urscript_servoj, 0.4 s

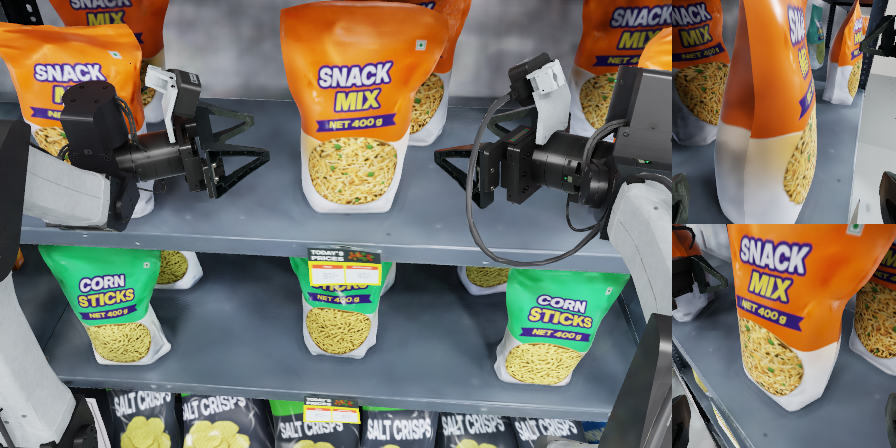R joints -10 62 50 -12 -58 -20, 318 -165 177, 63 75 -22, 76 -65 -2, 98. L joints 2 92 43 52 69 -9, 374 103 131, 38 -93 2, -92 -37 9, 97. Camera -246 -51 551, 74 5 -67, 7 -100 0
servoj([-0.1794, 1.0812, 0.8688, -0.2127, -1.0137, -0.3472]) # right
rq_move(1) # right
servoj([0.0309, 1.6133, 0.7584, 0.9127, 1.2117, -0.1488]) # left
rq_move(3) # left

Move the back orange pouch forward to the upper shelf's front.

servoj([0.0388, 1.5858, 0.7773, 0.9294, 1.1963, -0.1457]) # left
rq_move(0) # left
